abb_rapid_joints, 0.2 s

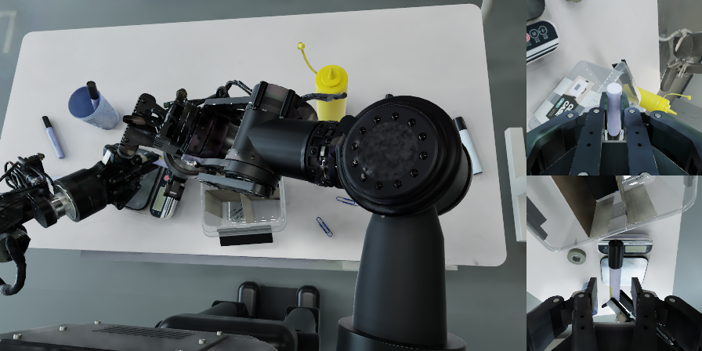R joints 96 -5 -12 80 -80 36 2, 339 72 214, 11 46 -88, -97 24 0, 43. L joints -80 50 35 -122 -14 25 -20, 348 140 196, 60 -48 -64, 60 -26 76, 15. Camera 161 -193 851, 24 17 -95, 7 -98 -16
T_ROB_R: MoveAbsJ [95.6,-4.8,-12.3,79.8,-79.8,35.9,1.9], vmax, fine, tool0;
T_ROB_R: g_MoveTo 42.8;
T_ROB_L: MoveAbsJ [-79.6,50.4,35.1,-121.9,-14.5,24.7,-20.0], vmax, fine, tool0;
T_ROB_L: g_MoveTo 15.1;

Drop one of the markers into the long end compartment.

T_ROB_R: MoveAbsJ [94.1,-2.6,-13.0,77.6,-80.7,35.2,2.1], vmax, fine, tool0;
T_ROB_R: g_MoveTo 41.6;
T_ROB_L: g_MoveTo 0.0;
